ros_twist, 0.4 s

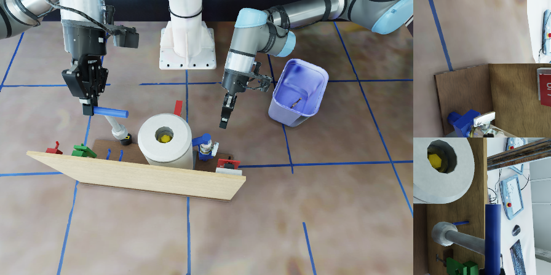R 569 -205 384, 70 -12 -71, 70 -12 71, 17. L 516 116 190, 63 -22 -74, 70 -25 67, 0. Camera 849 21 817, -42 6 -91, 5 100 4

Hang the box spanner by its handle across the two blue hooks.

right_twist: {linear: {x: 0.013, y: -0.001, z: -0.123}, angular: {x: 0.00, y: 0.02, z: -0.01}}
right_gripper: {position: 0.000}
left_twist: {linear: {x: 0.000, y: 0.000, z: 0.000}, angular: {x: 0.00, y: 0.00, z: 0.00}}
left_gripper: {position: 0.000}
